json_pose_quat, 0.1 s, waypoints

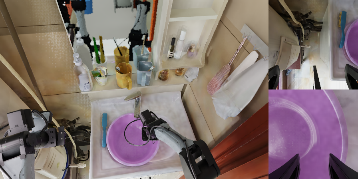R 331 -141 51, 26 -4 -97, -12 -99 0, 44. L 278 298 309, 48 -1 -88, 2 -100 2, 98. Camera -26 2 958, 61 -8 -79, -13 -99 0
{"right": {"position": [0.331, -0.141, 0.051], "rotation": [0.010, 0.990, -0.059, 0.130], "gripper": 0.044}, "left": {"position": [0.278, 0.298, 0.309], "rotation": [0.007, 0.969, 0.011, 0.245], "gripper": 0.098}}

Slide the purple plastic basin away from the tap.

{"right": {"position": [0.338, -0.144, 0.001], "rotation": [0.010, 0.991, -0.063, 0.114], "gripper": 0.043}}
